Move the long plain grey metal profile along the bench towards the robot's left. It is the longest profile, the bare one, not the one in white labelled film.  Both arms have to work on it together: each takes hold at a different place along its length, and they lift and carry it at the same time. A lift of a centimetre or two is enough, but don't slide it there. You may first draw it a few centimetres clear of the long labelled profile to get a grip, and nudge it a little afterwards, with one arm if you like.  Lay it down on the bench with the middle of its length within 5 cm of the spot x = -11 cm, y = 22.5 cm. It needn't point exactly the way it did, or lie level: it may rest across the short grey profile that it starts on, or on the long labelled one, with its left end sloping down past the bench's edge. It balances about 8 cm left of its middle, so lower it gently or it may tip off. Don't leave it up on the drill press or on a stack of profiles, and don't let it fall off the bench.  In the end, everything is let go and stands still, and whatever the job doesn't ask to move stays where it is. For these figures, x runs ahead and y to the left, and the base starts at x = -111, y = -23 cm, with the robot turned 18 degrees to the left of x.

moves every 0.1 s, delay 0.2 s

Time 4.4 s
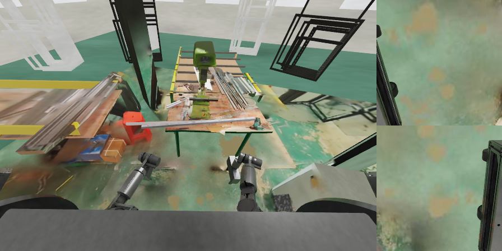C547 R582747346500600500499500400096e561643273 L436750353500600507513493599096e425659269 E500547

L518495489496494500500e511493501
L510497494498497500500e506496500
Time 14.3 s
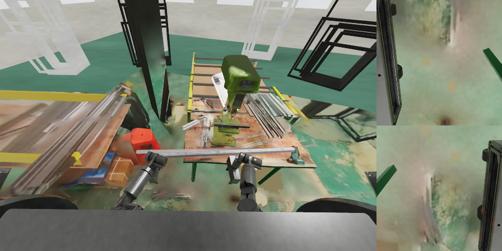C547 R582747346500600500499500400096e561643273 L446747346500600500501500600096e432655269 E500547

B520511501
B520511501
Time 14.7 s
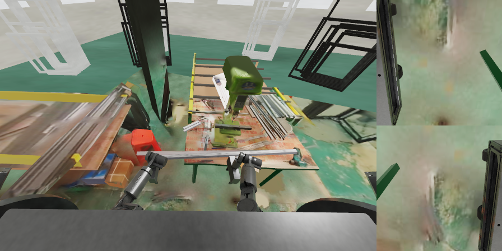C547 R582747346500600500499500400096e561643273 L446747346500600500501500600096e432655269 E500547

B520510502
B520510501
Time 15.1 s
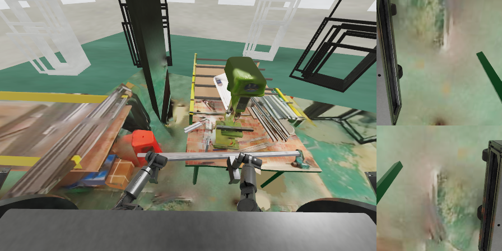C547 R582747346500600500499500400096e561643273 L446747346500600500501500600096e432655269 E500547

B520510501
B520510501
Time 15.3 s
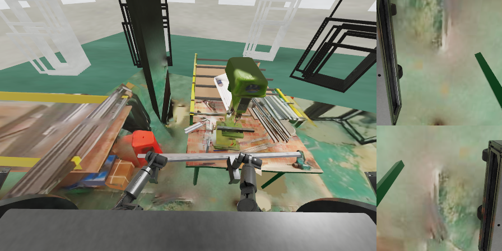C547 R582747346500600500499500400096e561643273 L446747346500600500501500600096e432655269 E500547

B519511501
B519511502
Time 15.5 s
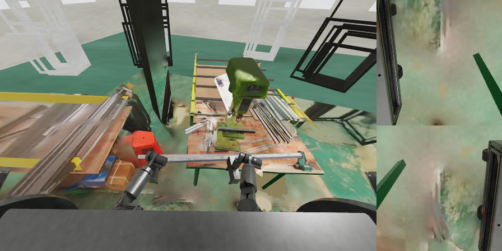C547 R582747346500600500499500400096e561643273 L446747346500600500501500600096e432655269 E500547

B519511502
B520510501
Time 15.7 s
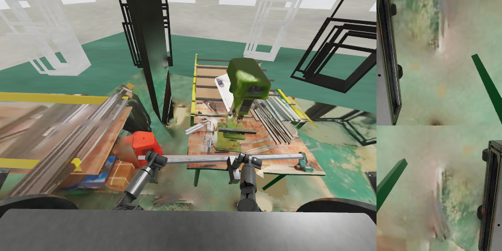C547 R582747346500600500499500400096e561643273 L446747346500600500501500600096e432655269 E500547

B520510501
B520510501
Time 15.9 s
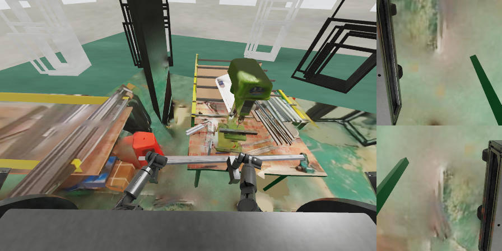C547 R582747346500600500499500400096e561643273 L446747346500600500501500600096e432655269 E500547

B520510501
B520510501
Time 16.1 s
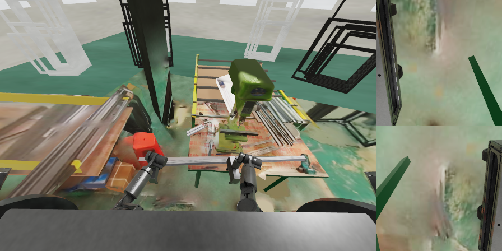C547 R582747346500600500499500400096e561643273 L446747346500600500501500600096e432655269 E500547

B520510502
B520510502
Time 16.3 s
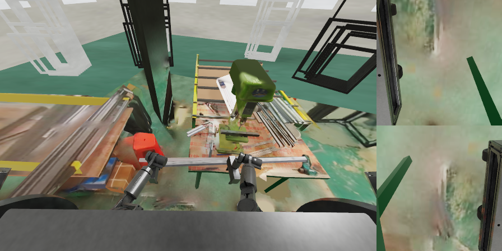C547 R582747346500600500499500400096e561643273 L446747346500600500501500600096e432655269 E500547

B520510501
B520510501
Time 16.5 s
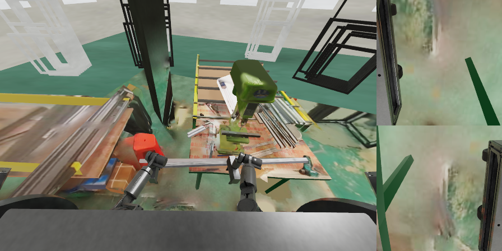C547 R582747346500600500499500400096e561643273 L446747346500600500501500600096e432655269 E500547

B520511501
B520511501
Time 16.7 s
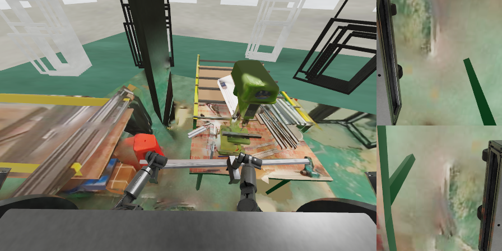C547 R582747346500600500499500400096e561643273 L446747346500600500501500600096e432655269 E500547

B520511501
B520510502
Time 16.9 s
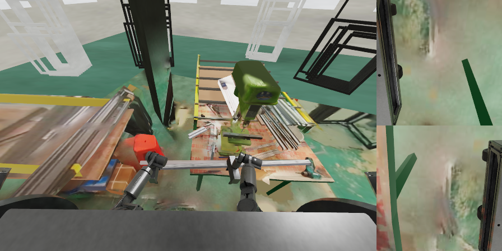C547 R582747346500600500499500400096e561643273 L446747346500600500501500600096e432655269 E500547

B520510501
B520510501
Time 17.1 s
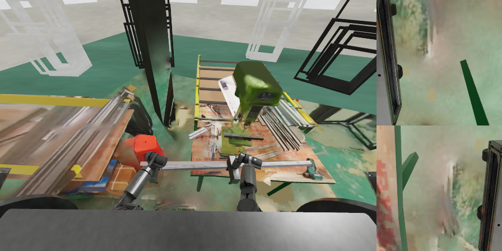C547 R582747346500600500499500400096e561643273 L446747346500600500501500600096e432655269 E500547

B520510501
B520510501
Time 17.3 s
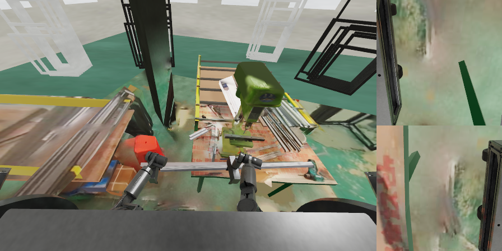C547 R582747346500600500499500400096e561643273 L446747346500600500501500600096e432655269 E500547

B520510501
B520510502
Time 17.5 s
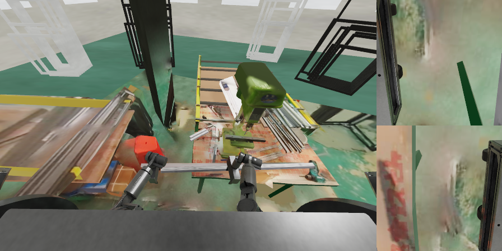C547 R582747346500600500499500400096e561643273 L446747346500600500501500600096e432655269 E500547

B519510502
B519510501
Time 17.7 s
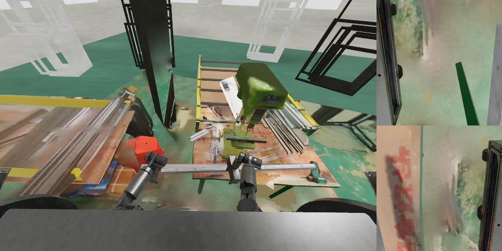C547 R582747346500600500499500400096e561643273 L446747346500600500501500600096e432655269 E500547

B519511501
B520511501
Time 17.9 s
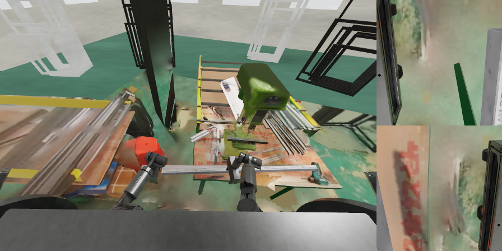C547 R582747346500600500499500400096e561643273 L446747346500600500501500600096e432655269 E500547

B520511501
B520510502
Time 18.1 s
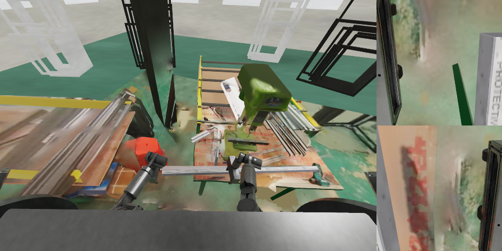C547 R582747346500600500499500400096e561643273 L446747346500600500501500600096e432655269 E500547

B520510502
B520510501
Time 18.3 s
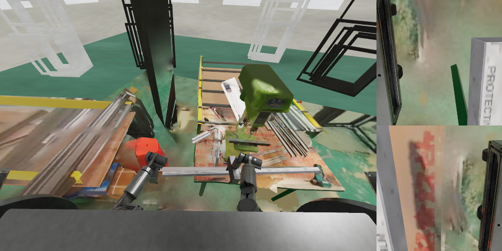C547 R582747346500600500499500400096e561643273 L446747346500600500501500600096e432655269 E500547

B520510501
B520510501
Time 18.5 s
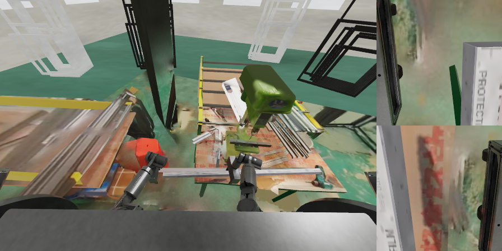C547 R582747346500600500499500400096e561643273 L446747346500600500501500600096e432655269 E500547

B520510501
B520510501
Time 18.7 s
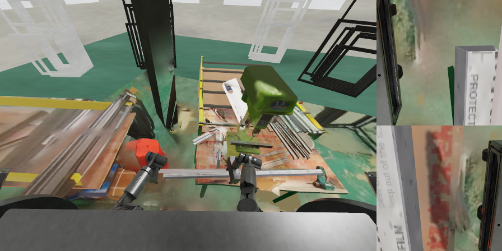C547 R582747346500600500499500400096e561643273 L446747346500600500501500600096e432655269 E500547

B520510501
B520510501
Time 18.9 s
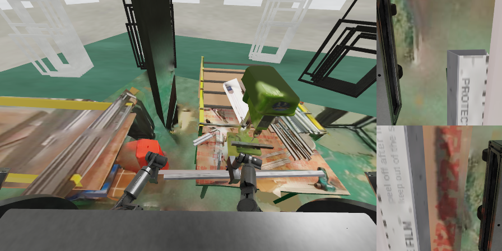C547 R582747346500600500499500400096e561643273 L446747346500600500501500600096e432655269 E500547

B520511502
B520511502
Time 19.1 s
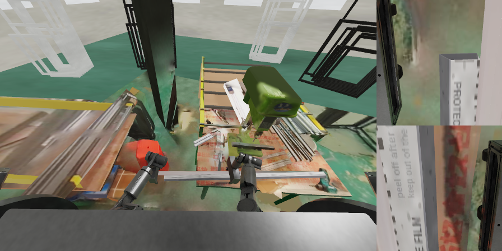C547 R582747346500600500499500400096e561643273 L446747346500600500501500600096e432655269 E500547

B520511501
B520510501
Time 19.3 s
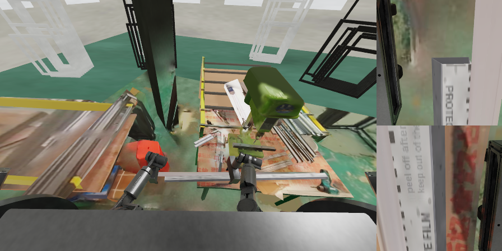C547 R582747346500600500499500400096e561643273 L446747346500600500501500600096e432655269 E500547

B520510501
B520510501
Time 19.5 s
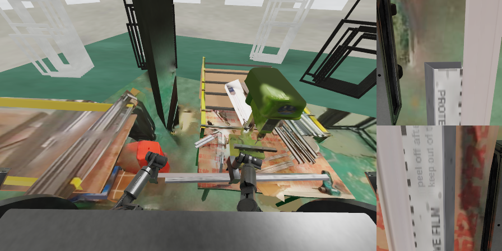C547 R582747346500600500499500400096e561643273 L446747346500600500501500600096e432655269 E500547

B520510501
B520510502
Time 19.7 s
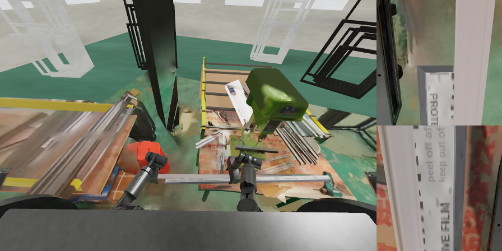C547 R582747346500600500499500400096e561643273 L446747346500600500501500600096e432655269 E500547

B520510501
B520510502
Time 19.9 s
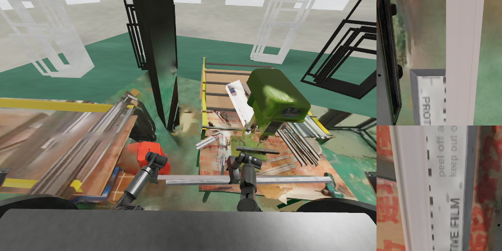C547 R582747346500600500499500400096e561643273 L446747346500600500501500600096e432655269 E500547

B515508501
B510506501
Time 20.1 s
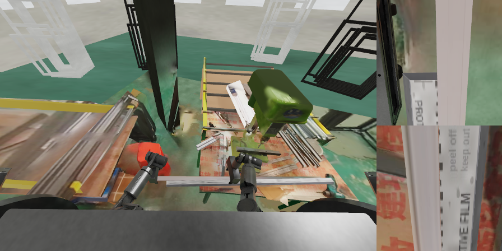C547 R582747346500600500499500400096e561643273 L446747346500600500501500600096e432655269 E500547

B506504501
hold
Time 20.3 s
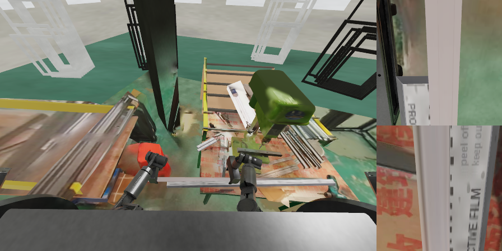C547 R582747346500600500499500400096e561643273 L446747346500600500501500600096e432655269 E500547

hold
hold
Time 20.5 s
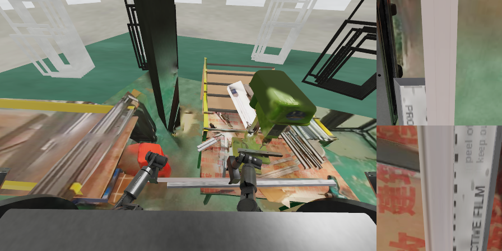C547 R582747346500600500499500400096e561643273 L446747346500600500501500600096e432655269 E500547

hold
R503502503500499500460 L502505500500499500464
R507504506500499501460 L503511500500499500464
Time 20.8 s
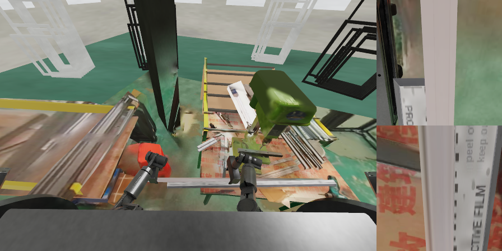C547 R582747346500600500499500400096e561643273 L446747346500600500501500600096e432655269 E500547

R509504507500500501477e518514502 L502512500500500500490
R508504506500500500490e521517500 L501512500e483508506
